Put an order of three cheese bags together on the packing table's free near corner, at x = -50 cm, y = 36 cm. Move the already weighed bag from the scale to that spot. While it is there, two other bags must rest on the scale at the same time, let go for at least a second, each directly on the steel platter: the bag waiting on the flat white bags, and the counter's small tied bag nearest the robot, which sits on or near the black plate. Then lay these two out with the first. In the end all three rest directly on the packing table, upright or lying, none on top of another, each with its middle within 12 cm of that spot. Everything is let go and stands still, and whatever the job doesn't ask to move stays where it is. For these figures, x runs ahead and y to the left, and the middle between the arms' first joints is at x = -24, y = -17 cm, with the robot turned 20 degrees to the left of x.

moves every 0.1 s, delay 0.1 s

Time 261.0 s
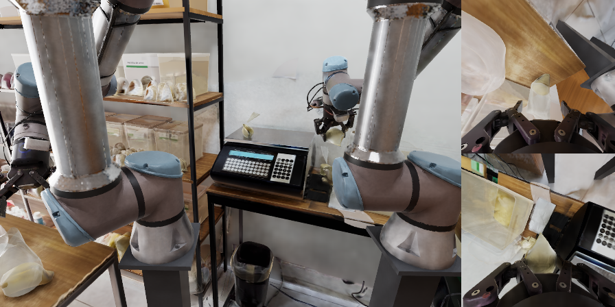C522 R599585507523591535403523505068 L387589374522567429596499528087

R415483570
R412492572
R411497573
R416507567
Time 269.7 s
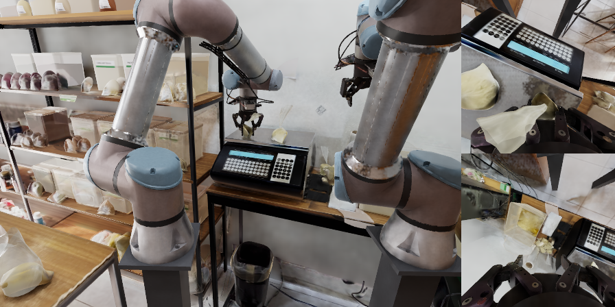C522 R614549484523590536403523505088 L518597549500599511400500498043

L500500500500500501460
L500500499500500500460
L500500499500500500460
L501500499500500500460
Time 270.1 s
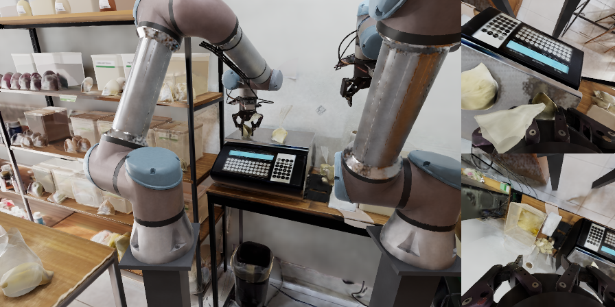C522 R614549484523590536403523505088 L518598549500599511400500498041

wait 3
L500487497
L498474494
L492457485499499500490
L488441478500498500490
L477439463500484499490
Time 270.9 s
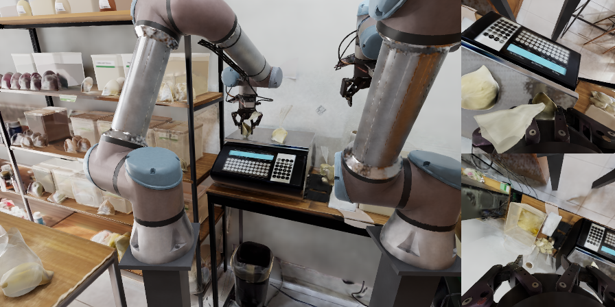C522 R614549484523590536403523505088 L516594547499600510400499498041

L466444450501471500490
L456456439501459500490
L449466433501452500490
L443475432501448500490
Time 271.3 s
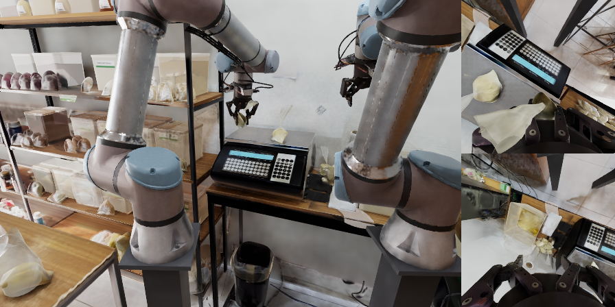C522 R614549484523590536403523505088 L509581536497600510402500478041

L439481432500446500490
L431485433500445500490
L425488435500444500490
L417490436501445500490
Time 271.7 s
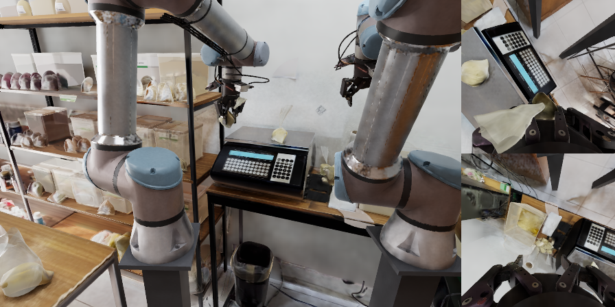C522 R614549484523590536403523505088 L495576520493599507421499438041

L410491437501445500490
L406493440501446500490
L404494442501446500490
L406496445500446500490
